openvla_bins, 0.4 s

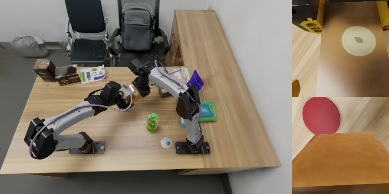R -38 -38 942, -20 38 90, 58 79 -21, 58. L -108 -8 901, 48 -17 86, 59 79 -18, 94. Camera 945, 2 -50 -87

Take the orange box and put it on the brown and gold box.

128 128 128 128 128 128 143 128 129 131 127 128 130 255
